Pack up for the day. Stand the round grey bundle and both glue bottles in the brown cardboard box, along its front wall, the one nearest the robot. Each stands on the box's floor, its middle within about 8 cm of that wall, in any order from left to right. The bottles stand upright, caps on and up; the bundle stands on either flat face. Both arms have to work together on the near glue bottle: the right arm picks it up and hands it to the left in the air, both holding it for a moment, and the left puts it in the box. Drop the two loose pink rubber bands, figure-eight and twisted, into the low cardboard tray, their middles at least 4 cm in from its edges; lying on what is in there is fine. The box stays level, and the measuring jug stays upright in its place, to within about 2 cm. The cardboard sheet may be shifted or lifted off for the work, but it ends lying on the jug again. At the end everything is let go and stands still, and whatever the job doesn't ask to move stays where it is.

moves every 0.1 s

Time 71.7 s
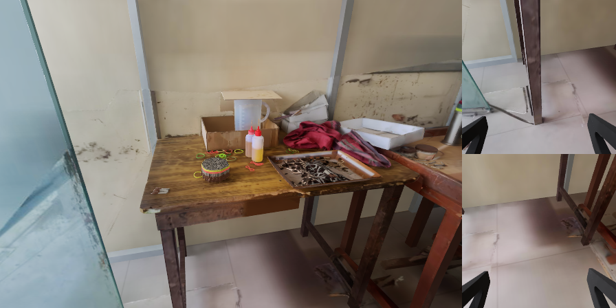C524 R575661328502537593600501498089e567650170 L451660331500535594600502499089e455650172 E500524

R500486501497499500500 L498486499499503500500
R503473504494499500500 L497475497498506501500
R504454507493499500500 L494465497498507502500
R506442511492499499500 L494464497498507502500
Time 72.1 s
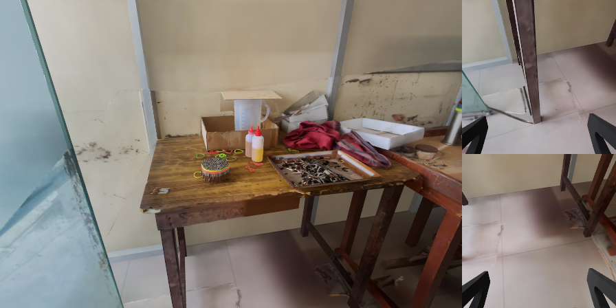C524 R574652327499548588600502500089e569652174 L450650330507538592600503491089e448650174 E500524

R507438511492498499500e582506548 L496465497498508501500
R505437511492498499500e667479567 L496466497498508501500
R506444507490497497500e681465570 L495466497498507501500
R502444502487496496500e686451580 L496466497498507501500
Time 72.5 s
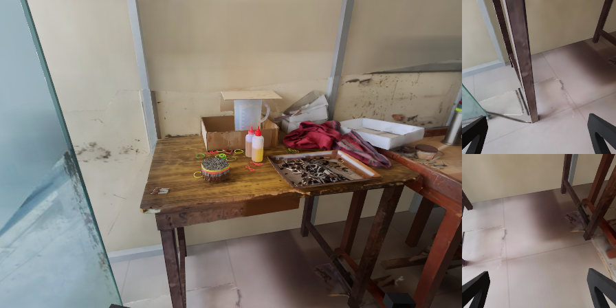C524 R575639331498549587600505500089e585654185 L448637329516541590598504481089e437650178 E500524

R499434501487495495500e682442592 L497465497498508501500e463497516
R498425500486494494500e670439602 L496465498498508502500e459495518
R498423497484494493500e651429596 L495465498498508503500
R499422495485492492500e636418588 L495466498498507502500
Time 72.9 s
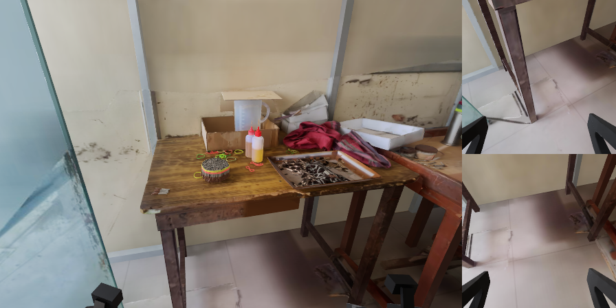C524 R574628333495551586600508502089e606649195 L447624328525544586595505470089e424647184 E500524

R500432493484494491500e611418572 L498477498498504501500
R501435493486493491500e597416564 L498475497498504501500e474457496
R502452493486496490500e572427548 L498484497498503500500e478456491
R502455495490495491500e559431539 L496478497497505502500
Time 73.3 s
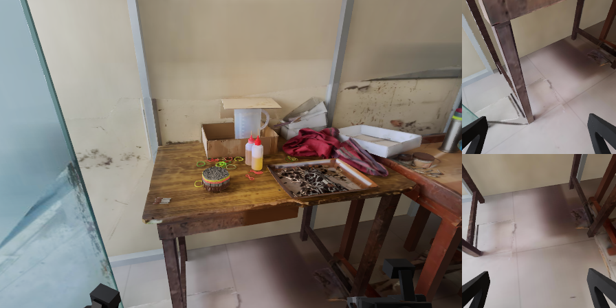C524 R575624327492560580600506506089e628643202 L450628323530545584593505464089e419646179 E500524

R503468497491498492500e536444524 L495485497497503501500
R503466501496497495500e524451517 L496476497498504501500
R502474502497500497500 L497483498498503500500e481456493
R501471503498499499500 L496477497498504500500e473452497
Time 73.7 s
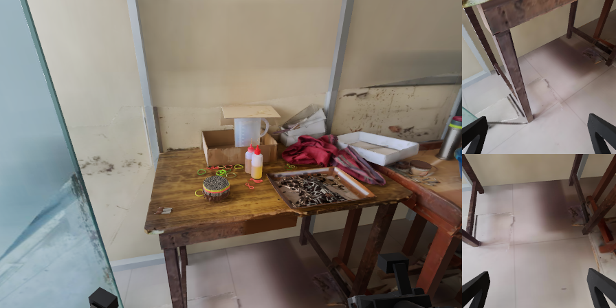C524 R571627331492564577599501510089e634641213 L445634325532546582592505461089e412647180 E500524

R501480502497501499500 L496484497498503501500
R502472503499499499500 L498478496497505502500
R502479502497501498500 L497483497498503501500
R502474503498500498500e503463503 L496479498498504501500e479450497
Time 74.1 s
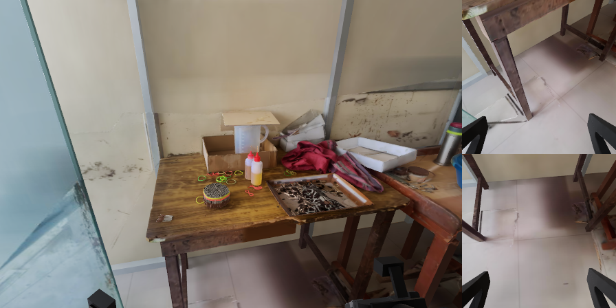C524 R568627329489567574599502512089e633636212 L442633324537549579589505455089e401638179 E500524

R502477503497502497500e495464499 L497483499e483446494
R500470503496501497500e499459502 L496478496497505501500e480442496
R501464503498499499500e504454506 L493469496497506502500e480442499
R502469504497502497500e499459502 L498477496497504501500e489447497
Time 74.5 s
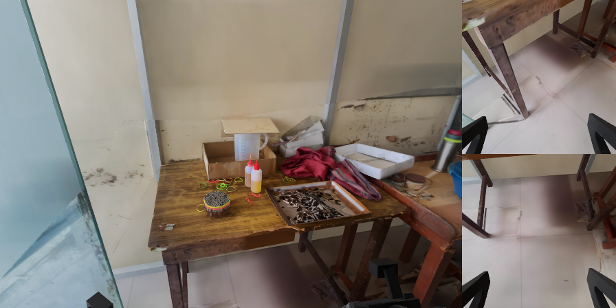C524 R567628330487569571599503515089e635635214 L442635324542551575586504449089e393632181 E500524

R503468505498501498500e500457503 L495474499498504502500e488447499
R501477503496503497500e495462499 L497484498498503500500e495452495
R500471503497500498500e500458502 L497478496498504500500e491448497
R501476503496502497500e496462499 L496483497498502501500e495451496
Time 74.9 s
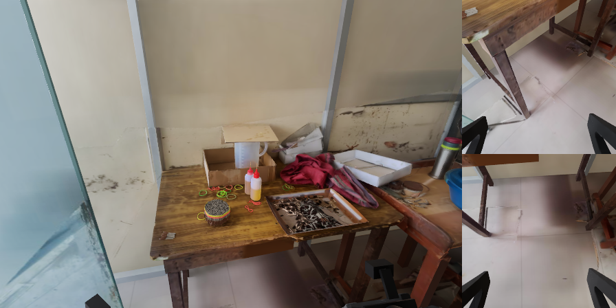C524 R567630332487570570599502516089e637634217 L441637324544553573584505446089e389627181 E500524

R502469504498500498500e500458503 L497477496497504501500e491449499
R502476503496503497500e494463498 L496482498498503500500e497454498
R501471503498501499500e498460502 L496478497498505501500e494451499
R502477503496503497500e494463499 L496483498498503501500e498455498
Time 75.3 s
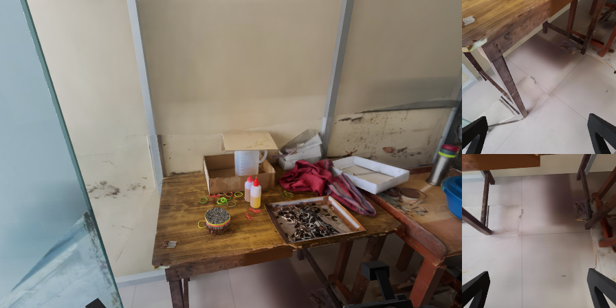C524 R569631336487572568598502517089e640632222 L442639327548554569581504441089e388621185 E500524

R501471503497500498500e502456504 L497477497498504501500e494452500
R500477502496502497500e496461500 L496482498e499456499
R502469505498500498500e504454506 L496477496497504501500e495453500
R502476504497503497500e497461501 L496483497498503501500e500458500
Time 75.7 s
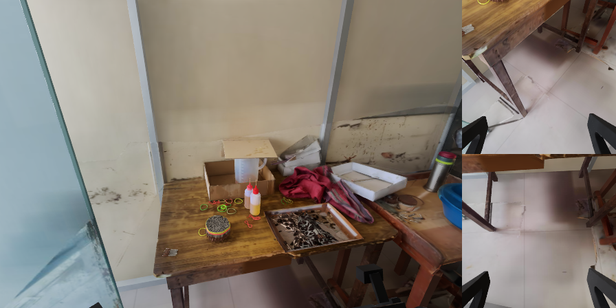C524 R571630330486575565598503519089e644627217 L445638321551556566577504437089e387614181 E500524

R503469504498500498500e504453505 L497477497498505501500e497455501
R504475505497503497500e495462500 L496482498498503500500e501459500
R500472502497499498500e505453506 L496476497497504501500e497455502
R503475505498503497500e501457504 L496482498e500459500
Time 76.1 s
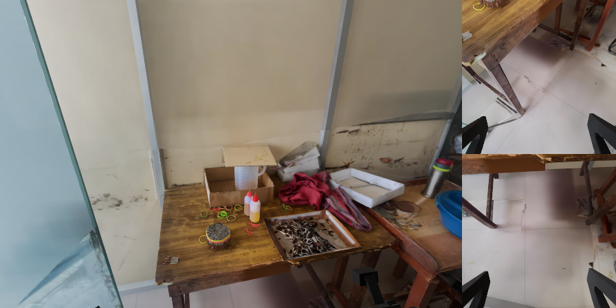C524 R568638327486577563598503518089e643628216 L442645319554557561573504432089e382616182 E500524

R503469505498500498500e520436515 L497477497498504501500e497455502
R505472506498502497500e525427519 L497483497499503500500e501459500
R505466506497501496500e539403534 L496476497498504501500e498456502
R510456510498502495500e549381551 L494470496497505501500e493460505
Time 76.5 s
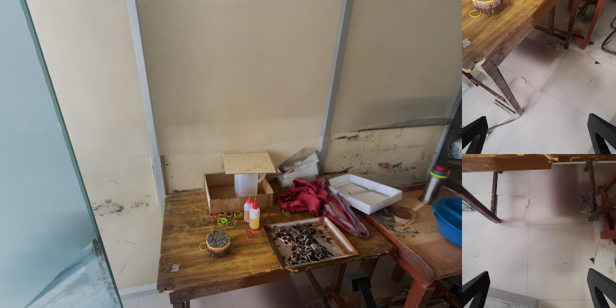C524 R567643331485579559598503521089e655619229 L443651322557559557569502428089e382616186 E500524

R508451510497501496500e549368562 L494463495497507502500e488465507
R507449508495501496500e547360568 L493461497497507502500
R509448507494502496500e544352571 L493464497497507502500e484479510
R512443508493502496500e542343573 L494465496497507502500e485487510
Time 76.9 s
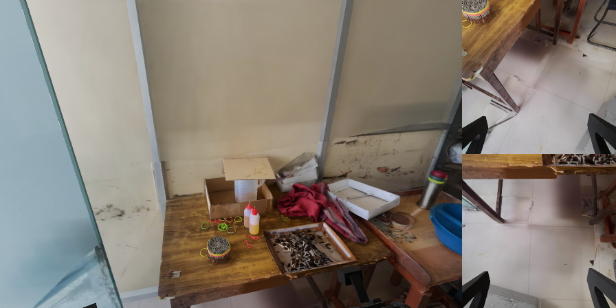C523 R559636330484579559597503522089e654605233 L436639321562562548559502420089e370606191 E500524

R515438507492502495500e539338571 L494466496497507501500e485492510
R519444507492504495500e536349563 L499481496497504500500e489499507
R524449507493505495500e534360555 L499492498e491506504
R527457507493506495500e532372548 Le494513502
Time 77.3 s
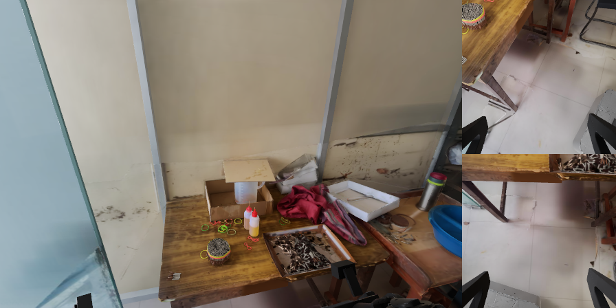C524 R560636332480580557596503528089e663600246 L440637318563564545558500418089e377606189 E500524

R529463505493507495500e530381541 L500504499e495515501
R532463505493507495500e528386534 L501505499e496514501
R534461506495508495500e527391529 L500504499e496512501
R536461506495509496500e525396523 L500502499e496509501
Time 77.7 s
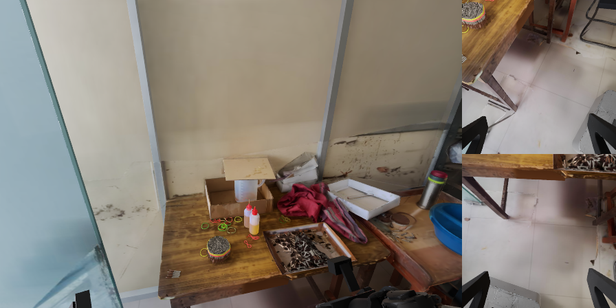C523 R555631330482581555596503527089e658590246 L436633320564564543556500417089e368604193 E500524

R536461505495509496500e523401518
R536462506496509496500e521408514 Le496504501
R535465506497509497500e520416510 Le496504501
R534468506497509497500e518425507 Le496504501
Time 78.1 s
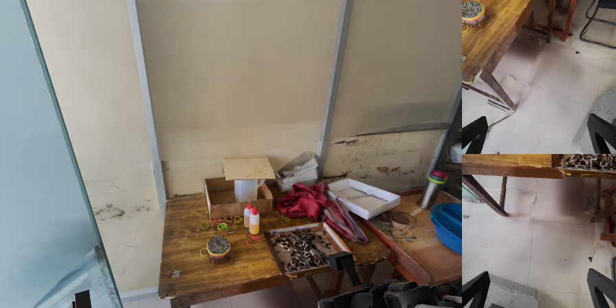C523 R556628330483583554596502527089e660581249 L435632320564564543556500417089e368604193 E500524

R532471506498509497500e516434504 Le496504502
R530473506498508498500e514442502 Le496504502
R527475506499508498500e512451500 Le496504501
R524478506500507499500e510459499 Le496504501
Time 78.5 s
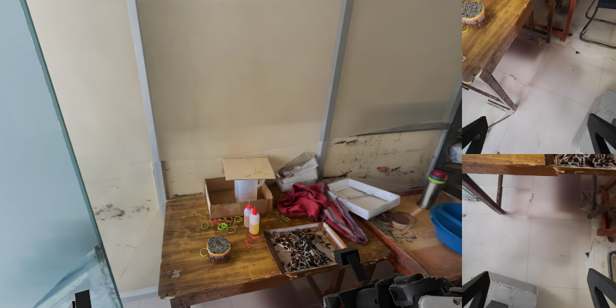C523 R559626330486584552597501524089e662573251 L435632319564564543556500417089e368604193 E500524

R521480506500506499500e509468498 Le496504502
R517483506501505499500e507476498 Le496504502
R512486507501503499500e505484499 Le496504502
R507489507 Le496504502
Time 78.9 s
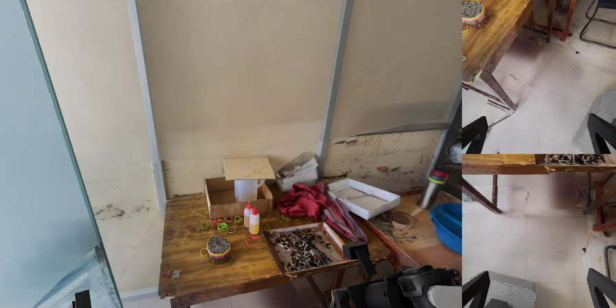C523 R563622331488585552598501520089e663566250 L435632319564564543556500417089e368604193 E500524

R504493506 Le496504502
R502498503 Le496504502
R502499502 Le496504502
R502499502 Le496504502
R502499502 Le496504502
R502500501 Le496504502
Le496504502
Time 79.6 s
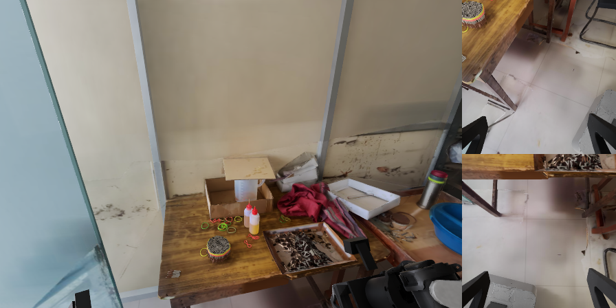C523 R563621332488584553598501520089e664565250 L435632319564564543556500417089e368604193 E500526

Le496504502
Le496504502
Le496504502
E499663
E499663
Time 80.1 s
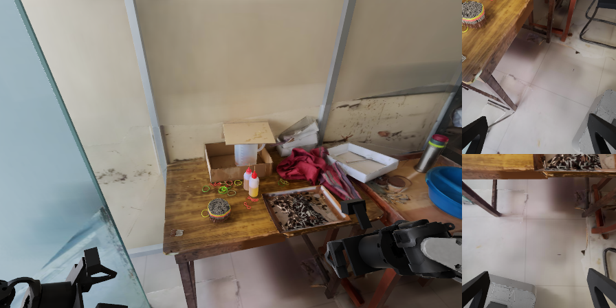C533 R566621331488584553598501521089e667566250 L438633318564564543556500417089e372604190 E500536

E500619
E500546
E500507
hold
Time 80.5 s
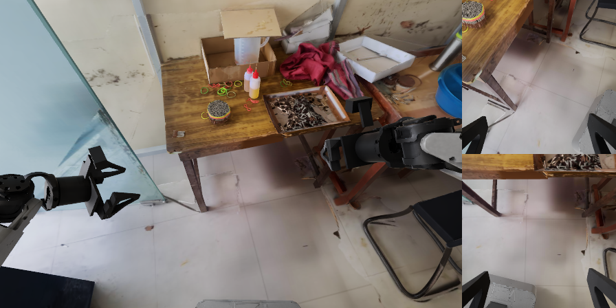C556 R566618330487584553597501522089e669562251 L439629315563564544557500418089e374601187 E500557

hold
B504498501
B509496502
B513494502
B517493502
B518492502
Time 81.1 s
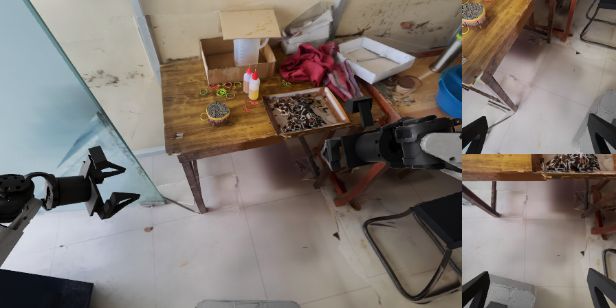C556 R563616327488584553598501522089e665560248 L435627313563564544557500418089e370599185 E500557

B519492502
B519492502
B519492502
B518492502
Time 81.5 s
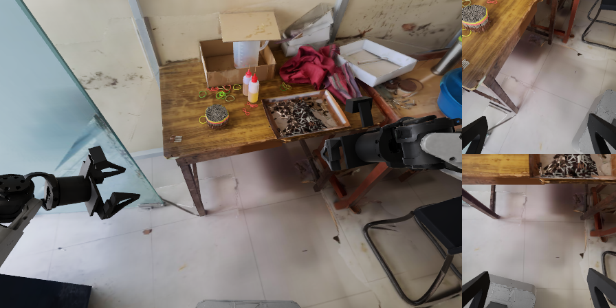C556 R565616330488584553598501522089e666560250 L437628316563564544557500418089e372599188 E500557

B518492502
B518492502
B518492502
B519492502
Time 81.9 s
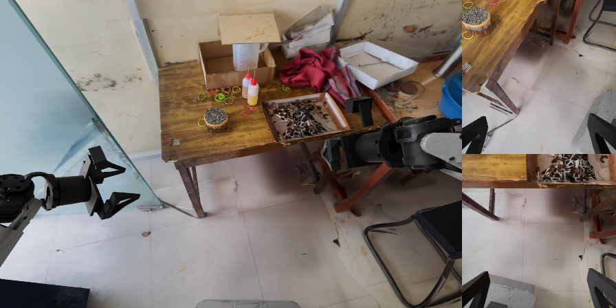C557 R567612328488584553598501521089e667556248 L439624316564564543556500417089e372595188 E500557

B519492502
B519492502
B519492502
B518492502
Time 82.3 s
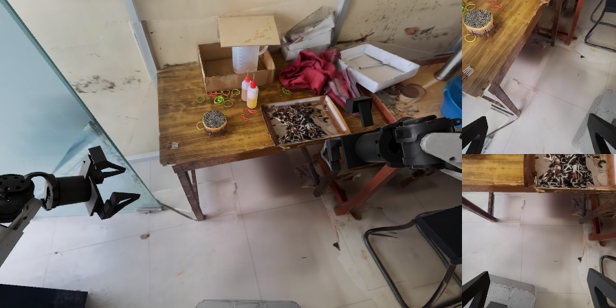C556 R564615329487584553597501523089e667560251 L437627313562564545558500419089e374599184 E500557

B518492502
B518492502
B518492502
B518492502
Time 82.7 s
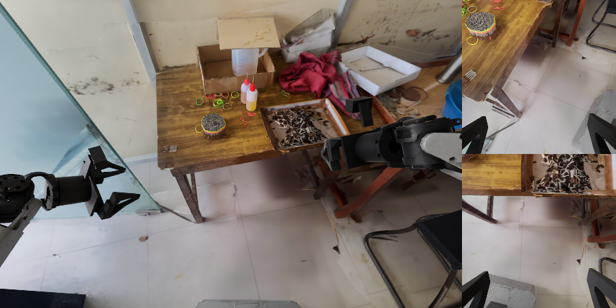C556 R565616331487584553597501523089e667560253 L438628316563564544558500418089e373599188 E500557

B519492502
B519492502
B519492502
B519492502
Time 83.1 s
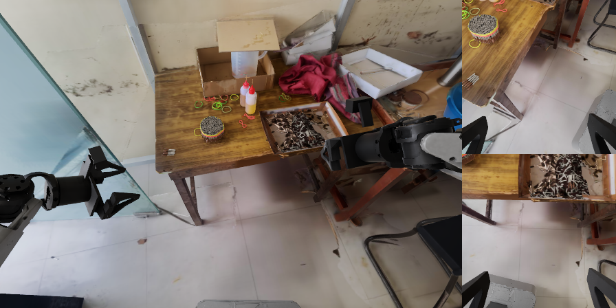C556 R563617329487584553597501523089e666561251 L436628314563564545558500419089e372600185 E500557

B518492502
B518492502
B518492502
B518492502
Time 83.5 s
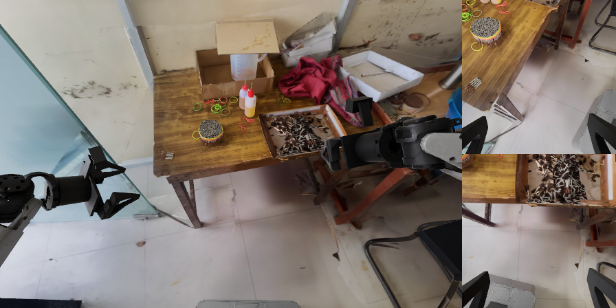C556 R567618333487584553597501523089e670562255 L440630318563564545558500419089e376601189 E500557

B518492502
B519492502
B519492502
B519492502
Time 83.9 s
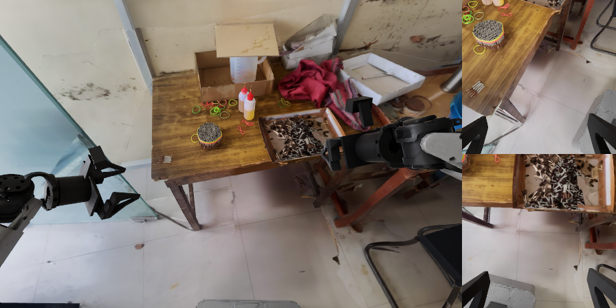C556 R564617328487584553598501522089e666561249 L437629314563564544557500418089e372600186 E500557

B519492502
B518492502
B518492502
B518492502
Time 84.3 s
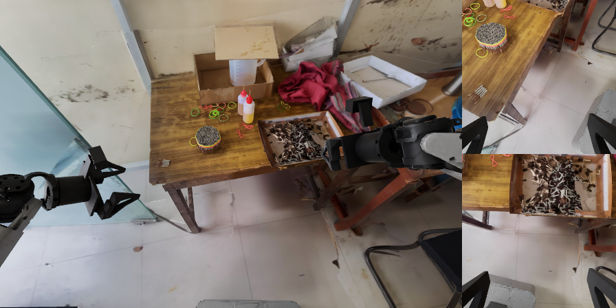C556 R565613330487584553597501523089e667558252 L437625313562564545558500419089e374596185 E500557

B518492502
B518492502
B519492502
B519492502
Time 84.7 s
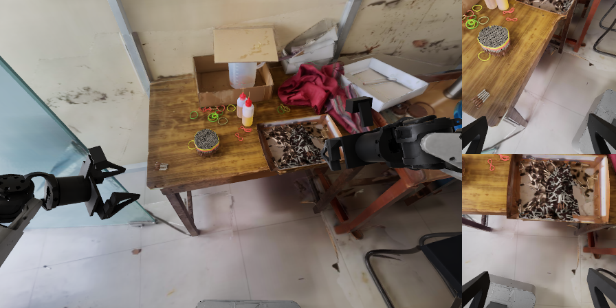C556 R564614328488584553598501522089e666558249 L437625314563564544557500418089e371597186 E500557

B519492502
B518492502
B518492502
B518492502
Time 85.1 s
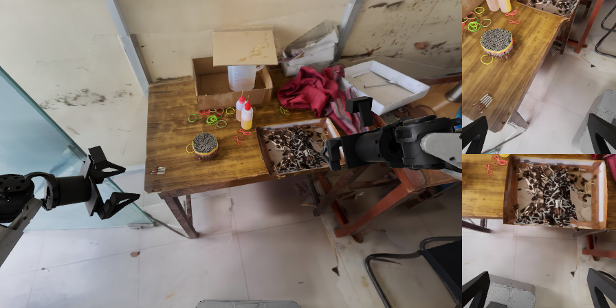C556 R564614333488584553598501522089e665558253 L436626319563564544557500418089e370597191 E500557

B518492502
B519492502
B519492502
B519492502
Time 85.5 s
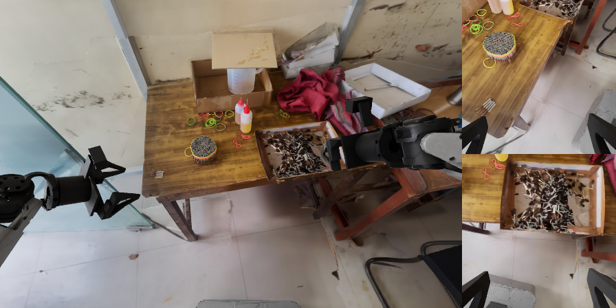C556 R561615330487584553597501522089e663559251 L434626315563564544558500418089e369598187 E500557

B518492502
B518492502
B518492502
B518492502
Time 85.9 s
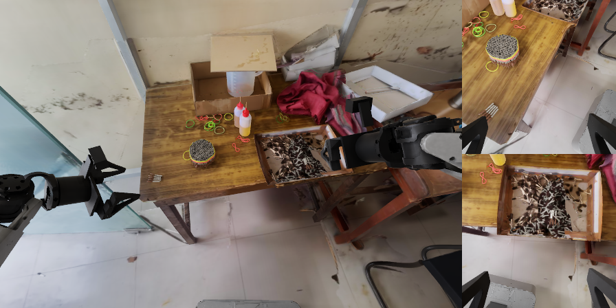C557 R563616325487584553597501522089e666560246 L436628310563564544558500418089e371599182 E500557

B519492502
B519492502
B519492502
B519492502
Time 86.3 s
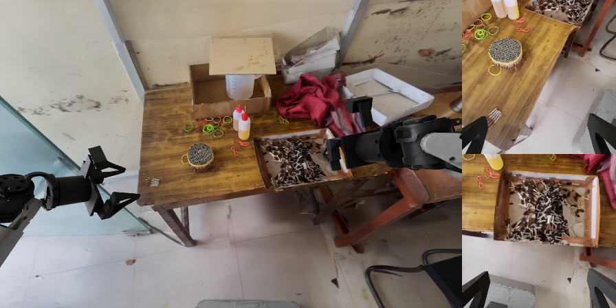C556 R563617326488584553598501522089e664562246 L435629312563564544557500418089e370600184 E500557

B518492502
B518492502
B518492502
B518492502
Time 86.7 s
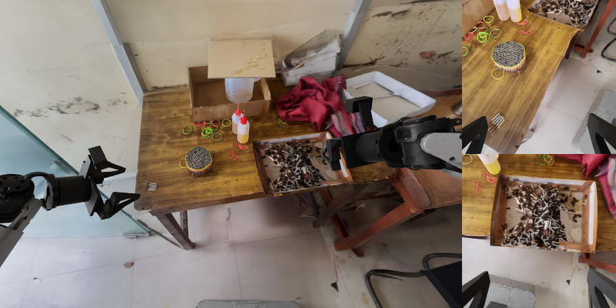C556 R562614328487584553597501522089e664558249 L434626313563564544558500418089e370597184 E500557

B518492502
B519492502
B519492502
B519492502
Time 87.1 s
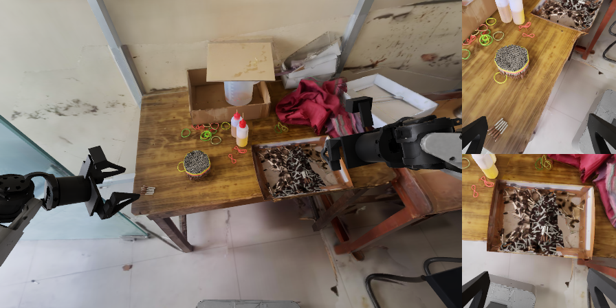C556 R563615330487584553597501523089e666560252 L436627314563564545558500419089e372598185 E500557

B518492502
B518492502
B518492502
B518492502
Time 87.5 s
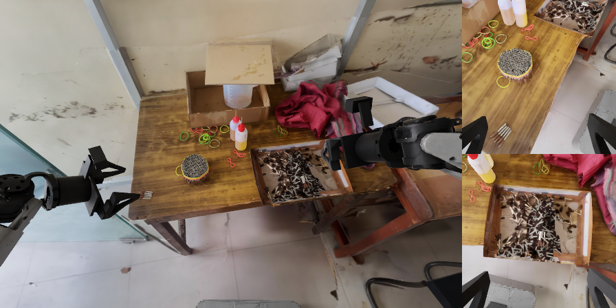C556 R566611333487584553597501523089e669555255 L439622317563564545558500419089e375594188 E500557

B519491502
B519491502
B519491502
B519492502
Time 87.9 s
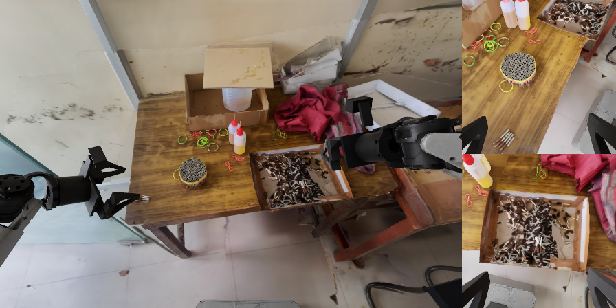C556 R563617331487584553597501522089e665561252 L435628316563564544558500418089e371600188 E500557

B518492502
B518492502
B518492502
B518492502
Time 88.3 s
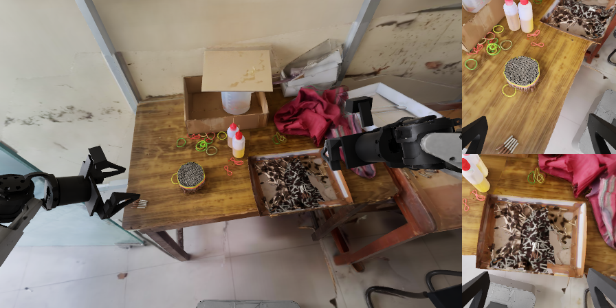C557 R565618325487584553597501524089e668562247 L438629308562564545559500419089e375601179 E500557

B518492502
B518492502
B518492502
B519492502
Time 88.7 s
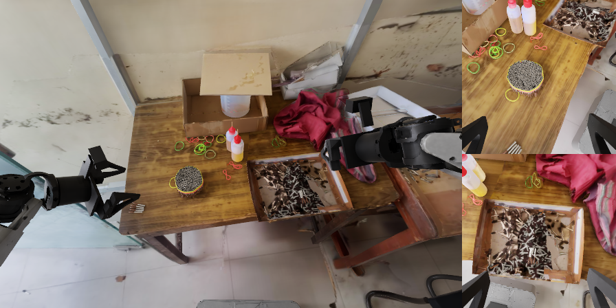C556 R563614329487584553597501522089e665558250 L436625314563564544558500418089e371597186 E500557

B519492502
B519492502
B519492502
B518492502
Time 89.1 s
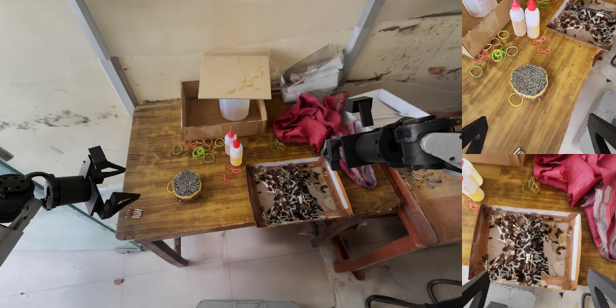C555 R565616332487584553597501523089e667560253 L437628316563564545558500419089e373599188 E500557

B518492502
B518492502
B518492502
B518492502
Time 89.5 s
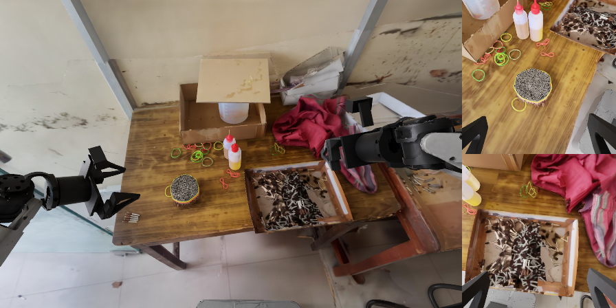C556 R569616331487584553597501523089e672560253 L442627315563564545558500419089e378599186 E500557

B518492502
B519492503
B519492502
B519492502
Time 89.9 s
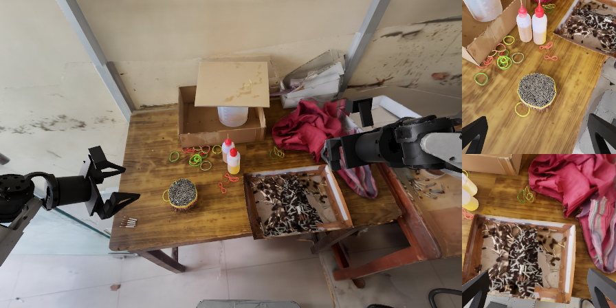C557 R565617329487584553597501522089e667561250 L437629314563564544558500418089e373600185 E500557

B518492502
B518492502
B518492502
B518492502
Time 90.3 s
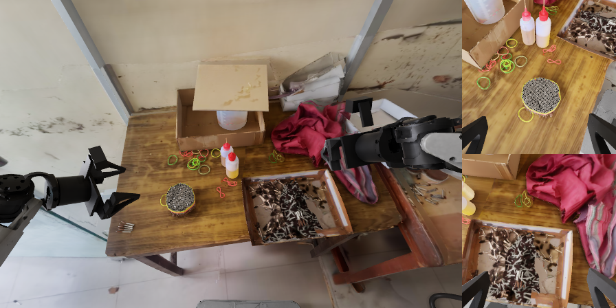C557 R563616328487584553598501522089e665560248 L435628313563564544557500418089e370599185 E500557

B519492502
B519492502
B519491502
B518491502
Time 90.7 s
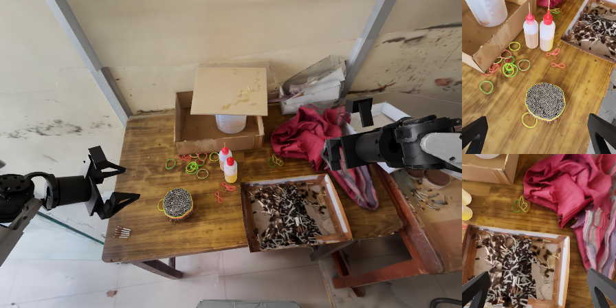C557 R564614329487584553597501522089e666558250 L436626314563564544558500418089e372597186 E500557

B518491502
B518492502
B518492502
B518492502
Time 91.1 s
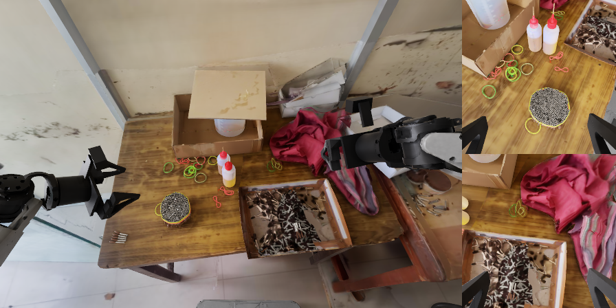C556 R565612328487584553597501523089e668557250 L438624313563564545558500419089e374596184 E500557

B518492502
B519492502
B519492502
B519492502
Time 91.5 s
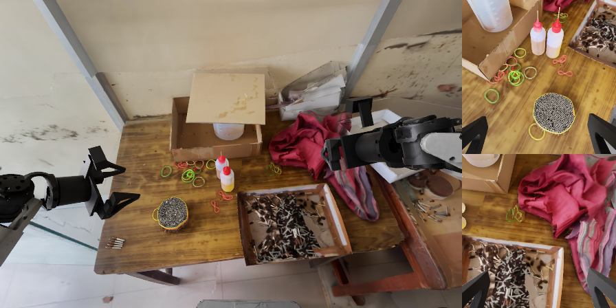C556 R569614332487584553597501523089e671558253 L442626316563564544558500418089e377597188 E500557

B519492502
B514494502
B509496501
B505497501
